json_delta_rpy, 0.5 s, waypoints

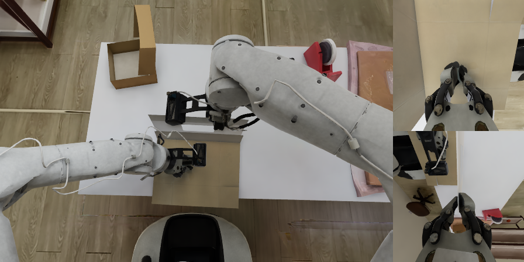R 442 -71 260, -1 5 -100, 100 -4 -1, 2. L 359 5 16, 1 -54 -84, -100 0 -1, 0. Camera 231 -21 881, 28 0 -96, 0 -100 0

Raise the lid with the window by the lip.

{"right": {"position": {"x": 2.3, "y": 2.5, "z": 1.1}, "rotation": {"roll": -0.1, "pitch": -0.3, "yaw": 1.7}, "grip": 0.00}, "left": {"position": {"x": -2.9, "y": 0.8, "z": -1.1}, "rotation": {"roll": -0.2, "pitch": 0.7, "yaw": -0.2}}}
